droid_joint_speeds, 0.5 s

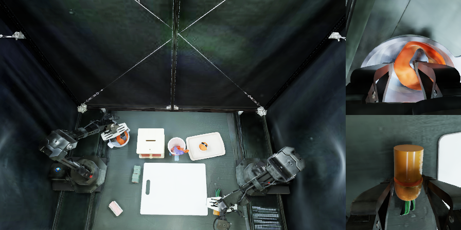R joints 34 -1 47 1 41 -48, -150 -252 21, -4 1 -100, 14 99 0, 40. L joints 58 0 47 0 41 -63, 215 326 17, 1 0 -100, 51 -86 1, 30. Camera -207 5 1233, 44 -1 -90, 1 -100 1

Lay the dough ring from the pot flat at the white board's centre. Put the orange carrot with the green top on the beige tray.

[-0.23, -0.25, 0.01, 0.01, 0.21, -0.20, 1.00, -0.01, -0.19, -0.11, 0.00, 0.26, 0.00, 0.99]
